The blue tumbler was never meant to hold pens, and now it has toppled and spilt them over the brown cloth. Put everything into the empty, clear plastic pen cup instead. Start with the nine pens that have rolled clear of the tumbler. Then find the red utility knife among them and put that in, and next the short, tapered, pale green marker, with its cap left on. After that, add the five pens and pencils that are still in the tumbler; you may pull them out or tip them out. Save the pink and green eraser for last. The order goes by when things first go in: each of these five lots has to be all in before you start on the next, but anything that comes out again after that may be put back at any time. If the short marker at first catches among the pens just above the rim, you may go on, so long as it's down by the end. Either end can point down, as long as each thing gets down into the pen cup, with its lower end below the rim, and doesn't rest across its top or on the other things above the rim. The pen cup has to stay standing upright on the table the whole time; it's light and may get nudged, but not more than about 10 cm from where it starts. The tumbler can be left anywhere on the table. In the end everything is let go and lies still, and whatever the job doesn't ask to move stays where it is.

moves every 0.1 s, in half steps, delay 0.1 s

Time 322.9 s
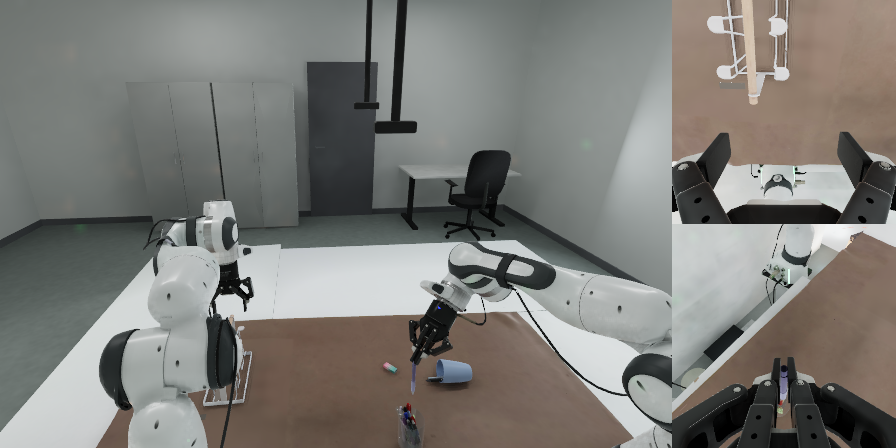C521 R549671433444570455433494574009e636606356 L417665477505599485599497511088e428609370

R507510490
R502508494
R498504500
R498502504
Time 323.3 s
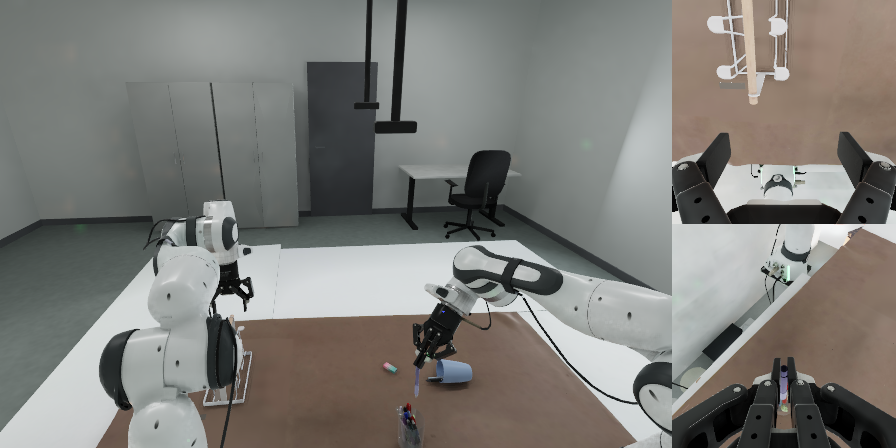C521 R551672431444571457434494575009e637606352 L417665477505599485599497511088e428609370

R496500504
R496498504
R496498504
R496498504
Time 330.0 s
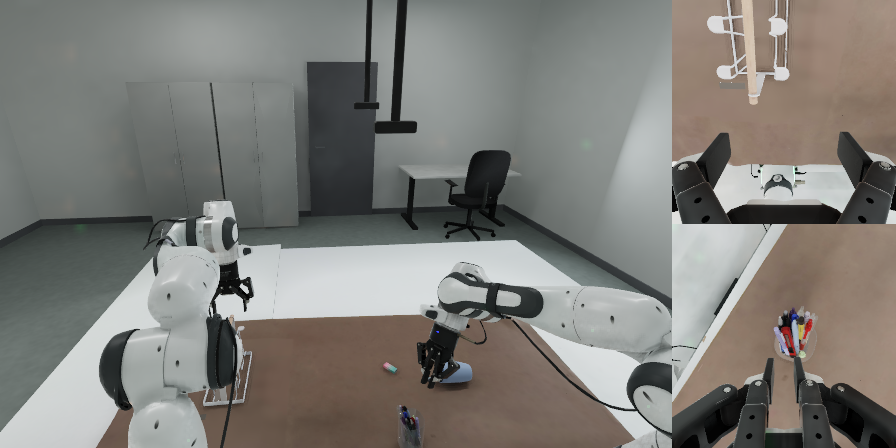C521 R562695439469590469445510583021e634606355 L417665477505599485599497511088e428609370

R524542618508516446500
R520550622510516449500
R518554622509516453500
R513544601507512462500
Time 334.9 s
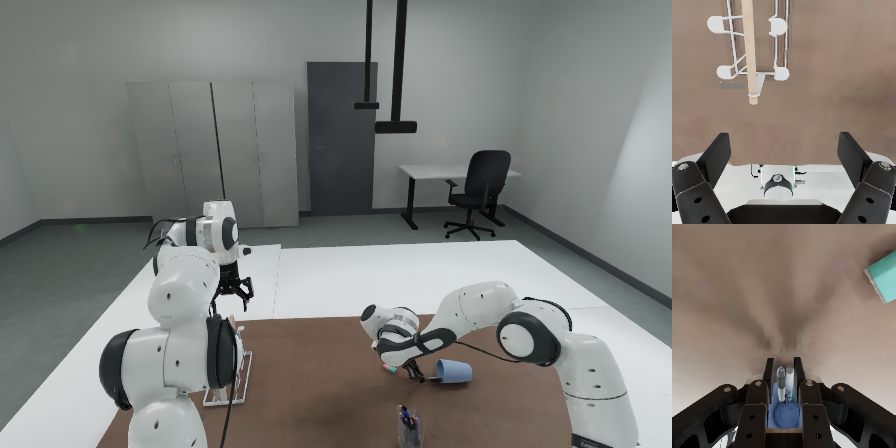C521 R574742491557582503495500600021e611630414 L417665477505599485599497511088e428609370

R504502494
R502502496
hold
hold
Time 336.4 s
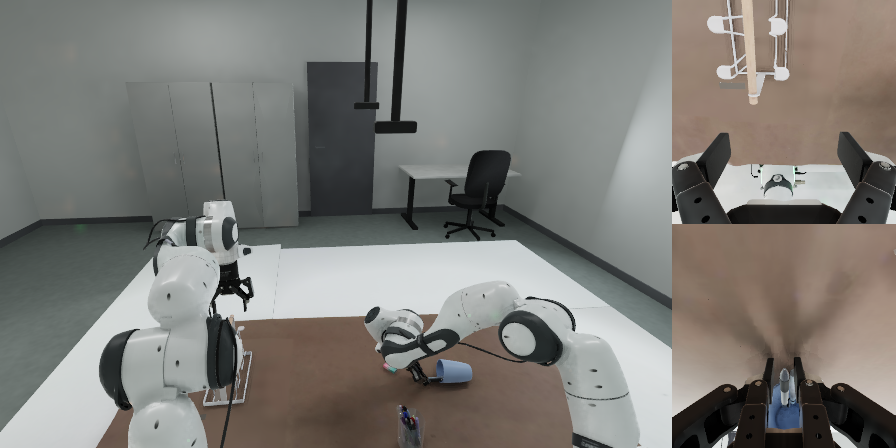C521 R578744490557582502496500600021e612629414 L417665477505599485599497511088e428609370

hold
hold
hold
hold
R500500502500498500479
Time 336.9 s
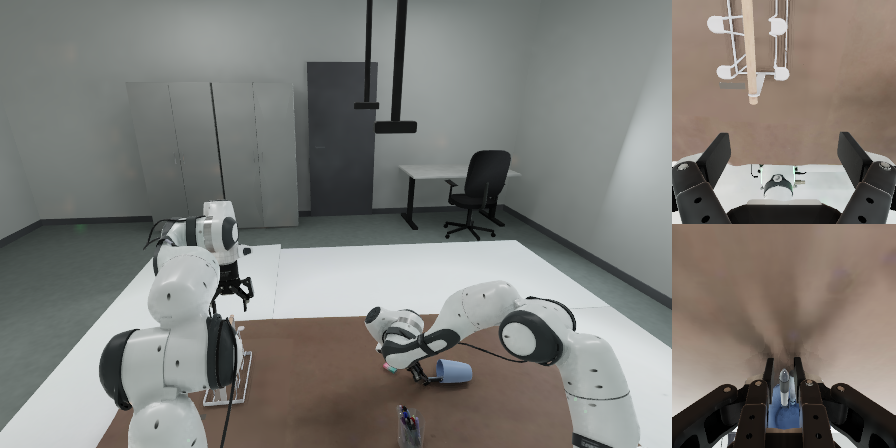C521 R578744490557582502496500600021e613629414 L417665477505599485599497511088e428609370

R500500502500498500479
R500500502500498500479
R500500500500498500493
R500500500500500500493
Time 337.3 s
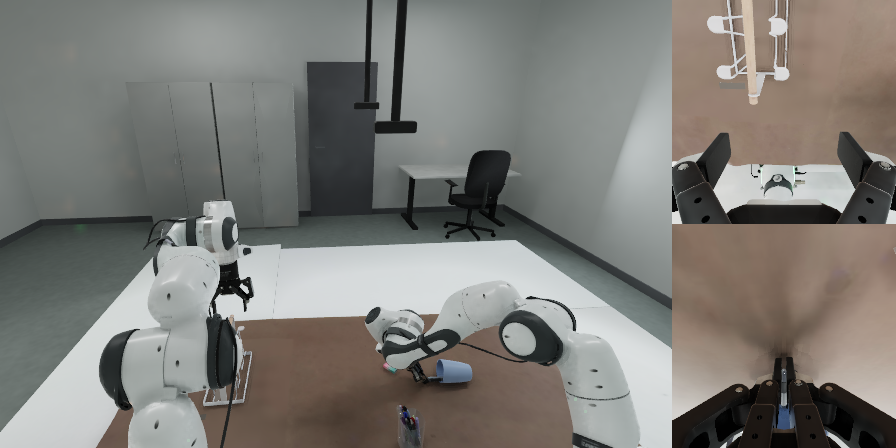C521 R578744490557582503495500600007e613629414 L417665477505599485599497511088e428609370

R500500500500500500493
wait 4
R492498499
R486498499
R480498499
R476498498
R470498498
R468498500
R470498502
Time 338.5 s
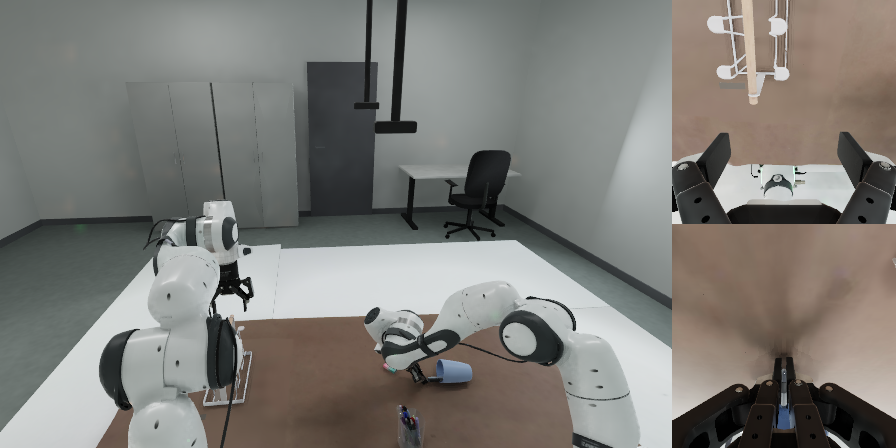C521 R577744490557582503494500600007e612629414 L417665477505599485599497511088e428609370

R474500502
R480500503
R484502503
R484502503
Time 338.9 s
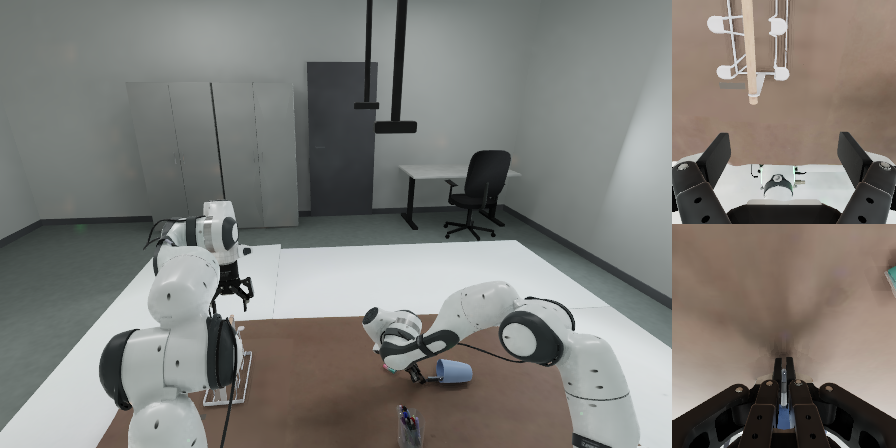C521 R575743490556583504494499600007e612629414 L417665477505599485599497511088e428609370

R484502503
R486502503
R488506501
R492508501
R496508502
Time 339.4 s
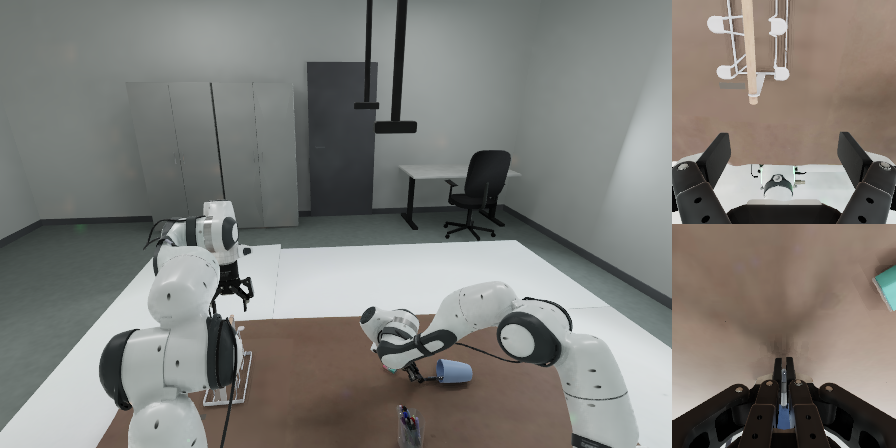C521 R574743490557582504495499600007e611630414 L417665477505599485599497511088e428609370

R500506500
hold
hold
hold
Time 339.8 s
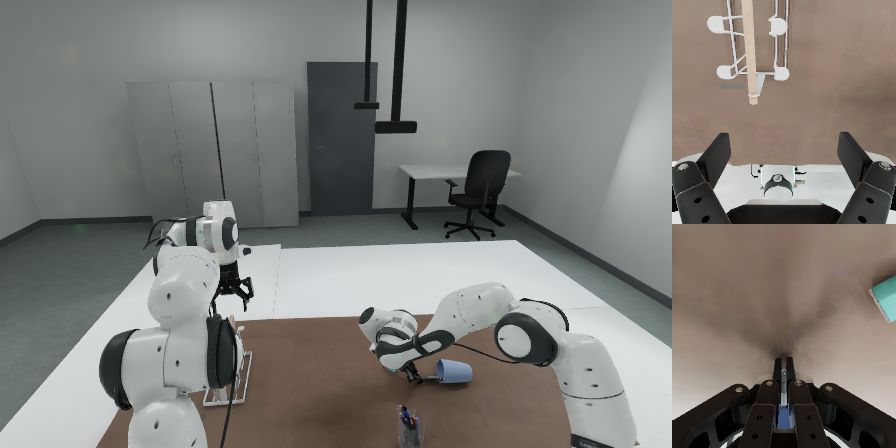C521 R573744490557582503496500600007e610631415 L417665477505599485599497511088e428609370

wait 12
R496490498
R490482497
R468480498
R446480496
R420482496
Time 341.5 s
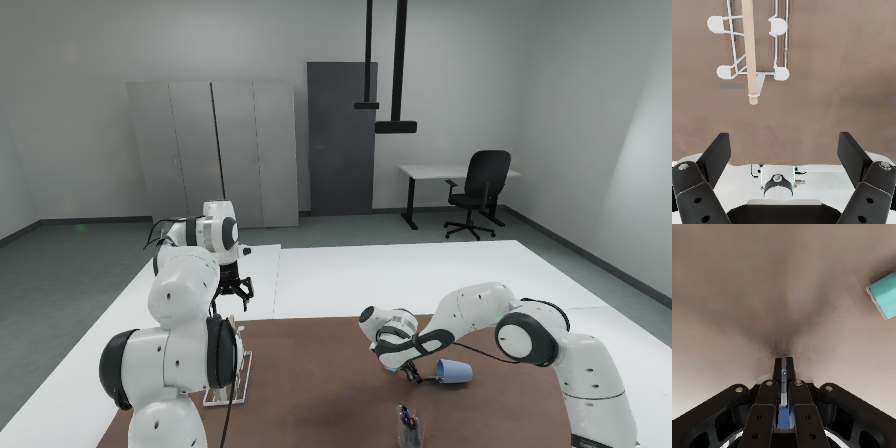C521 R572743490556582503496500600007e610631415 L417665477505599485599497511088e428609370

R404484497
R392492501
R415504506
R421478507496502500493
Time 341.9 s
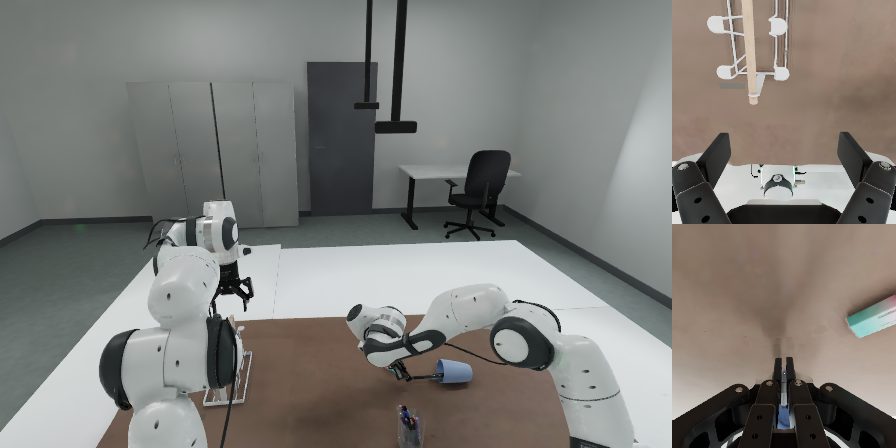C521 R560739488556582505493499600007e606632414 L417665477505599485599497511088e428609370

R425448507494504502493
R438412500485498513494
R448390492478492525494
R469380486474488534493
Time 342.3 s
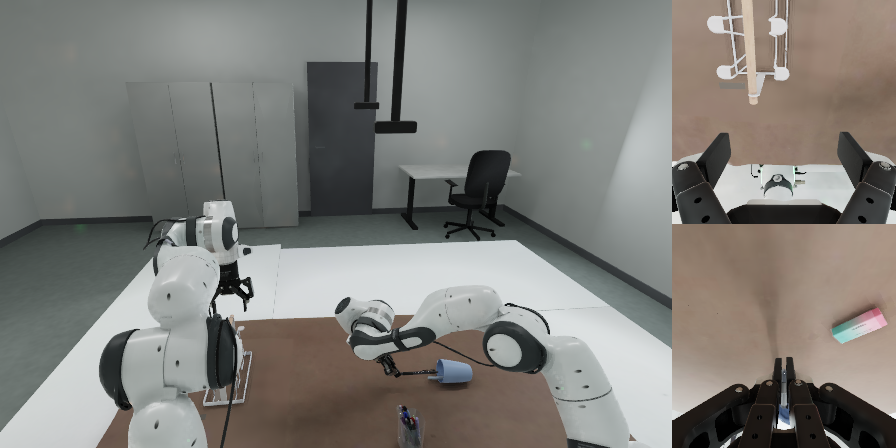C521 R550731487554584502493501600007e603634414 L417665477505599485599497511088e428609370

R489370479471486538494
R502364468471484540494
R509362457473482540494
R514368441475480540493
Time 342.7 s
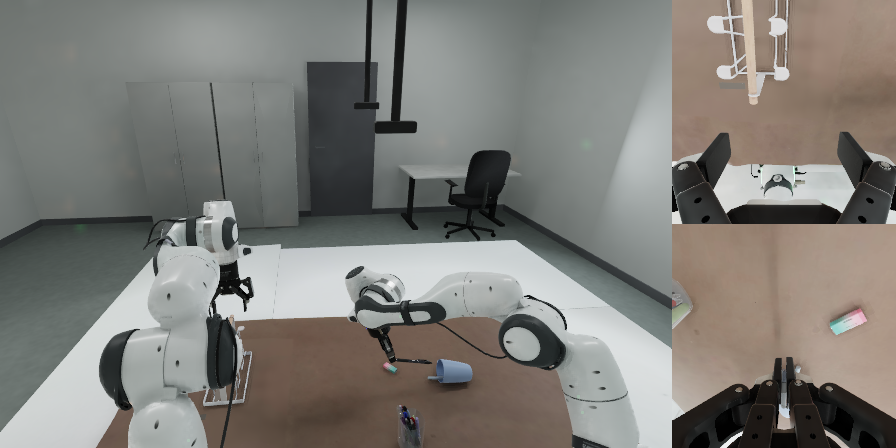C521 R546712484535593493486513598007e609627410 L417665477505599485599497511088e428609370

R519374429477478541493
R521380421479478541493
R524386417481478541493
R526396414483480541494
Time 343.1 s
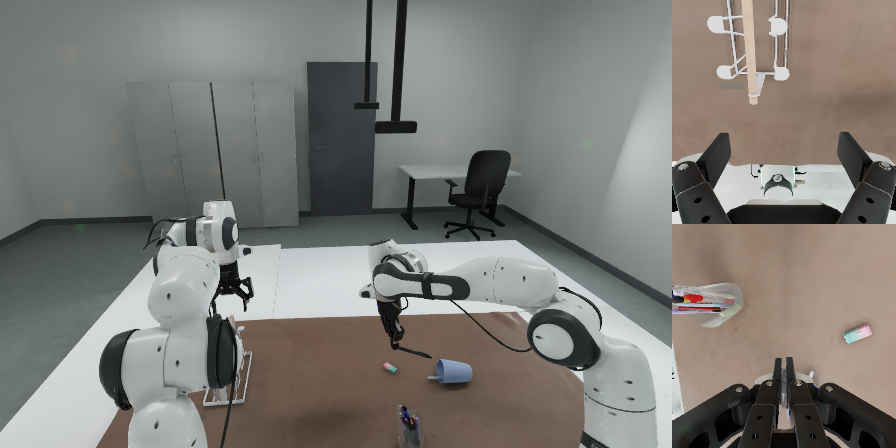C521 R546692474513598482473521594007e619617400 L417665477505599485599497511088e428609370

R526404410485480541494
R529416406487480541494
R529426402487480541493
R529440402489480541494
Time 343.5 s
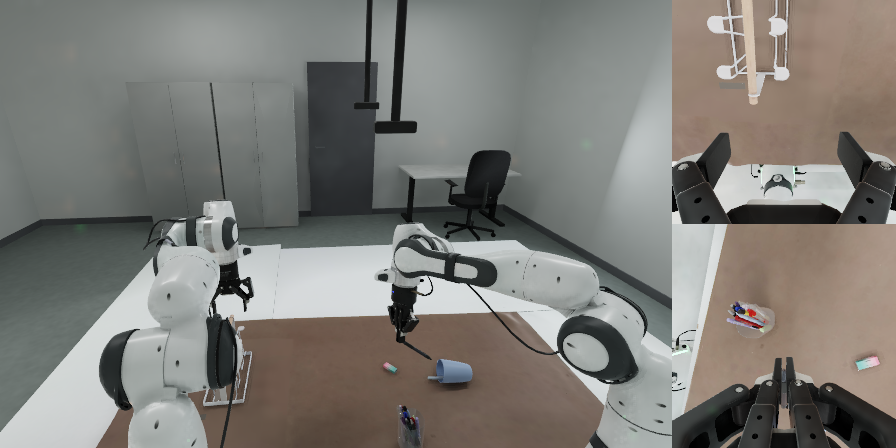C521 R546676461492596473459521589007e625610385 L417665477505599485599497511088e428609370

R531450404489480541494
R529470430494486530493
R527482432494486530494
R521488429494486534494
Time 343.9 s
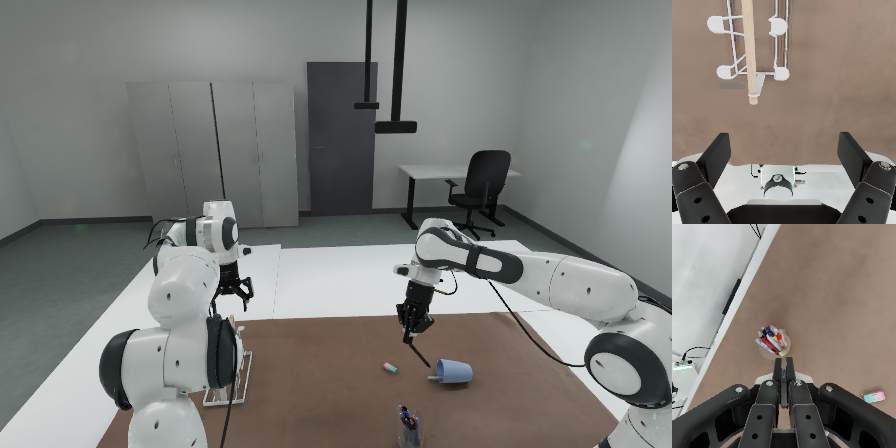C521 R548668449474591467449516584007e629606370 L417665477505599485599497511088e428609370

R518494443494488528494
R520500443494488530494
R516502443494488532494
R514504449496488528494
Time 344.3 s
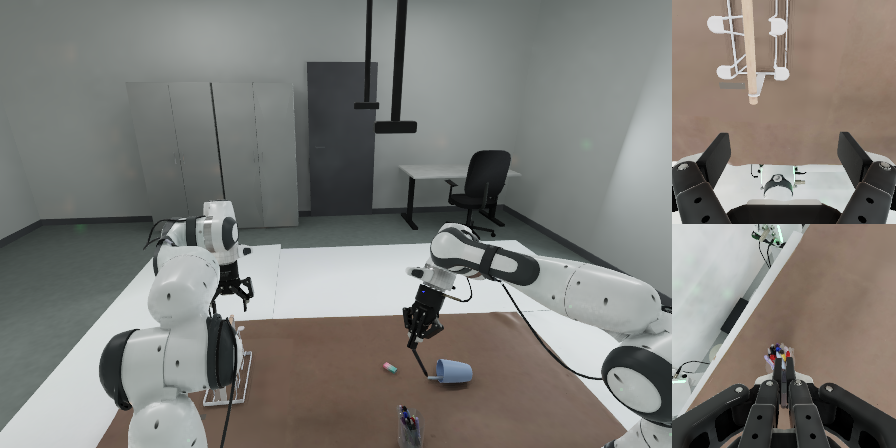C521 R549666441461584462442510581007e631606362 L417665477505599485599497511088e428609370

R513512453496488528494
R509514457496488528494
R505516458496488528494
R504514466498492522494
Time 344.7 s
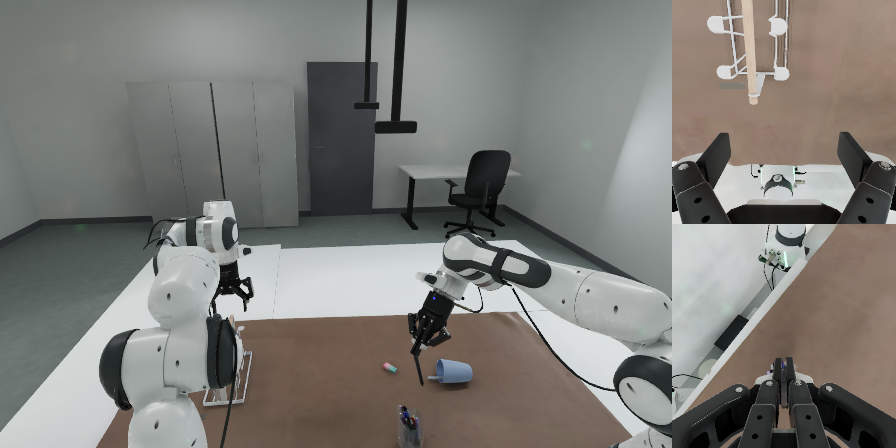C521 R550667436451576458438503578007e633606356 L417665477505599485599497511088e428609370

R504516474499492516494
R504516478501494512494
R501518482501494510494
R499518484501496510494
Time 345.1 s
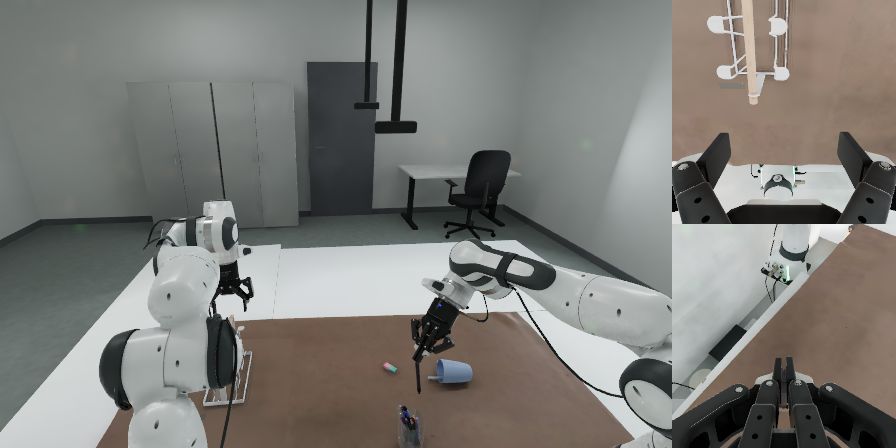C521 R550669433445571456436498577007e634606354 L417665477505599485599497511088e428609370

R499516486501496510494
R499510490502496506494
R501506490
R501502492
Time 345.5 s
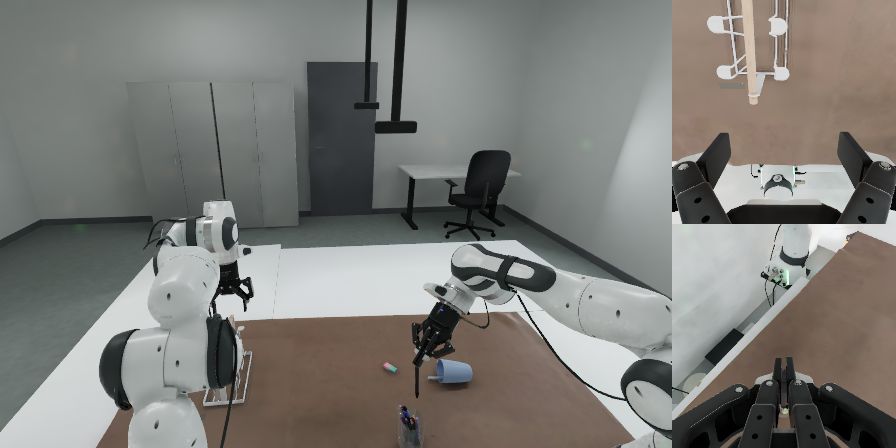C521 R550672432443569455435496576007e634606354 L417665477505599485599497511088e428609370

R499500492
R498500494
R498500494
R500500494
R500500496
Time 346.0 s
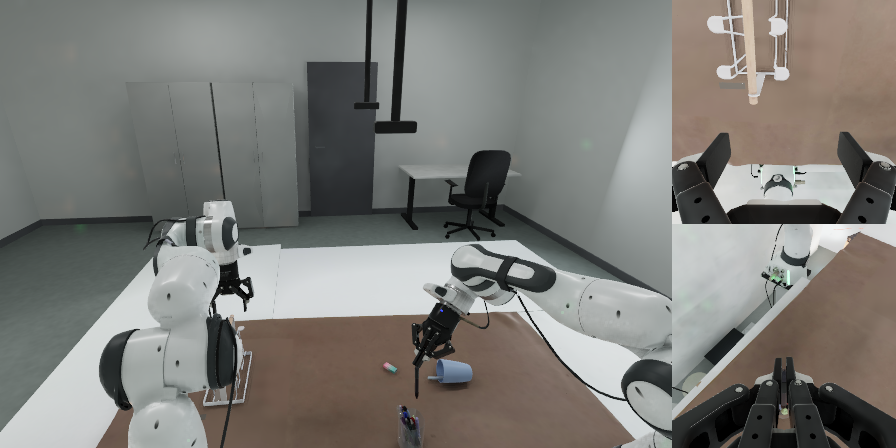C521 R550672432443569455434495575007e634606354 L417665477505599485599497511088e428609370

hold
hold
hold
hold
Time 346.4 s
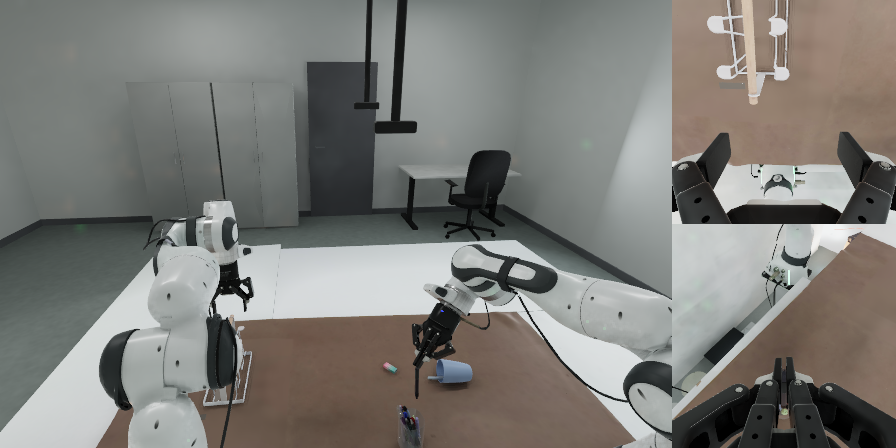C521 R550672431443569455434495575007e635606353 L417665477505599485599497511088e428609370

hold
R494514500500500504494
R488530499498498506494
R490558497498498506494
R492582497
R494572502
